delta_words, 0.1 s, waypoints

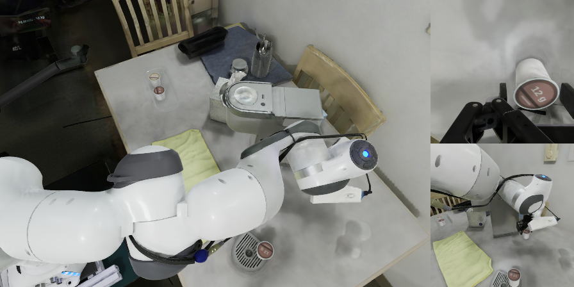R 319 846 393, -1 95 31, -100 0 -2, 64. Camera 888, 0 86 52, 100 0 0

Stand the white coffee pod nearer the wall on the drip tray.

R right 0 tipaway 0 close 40
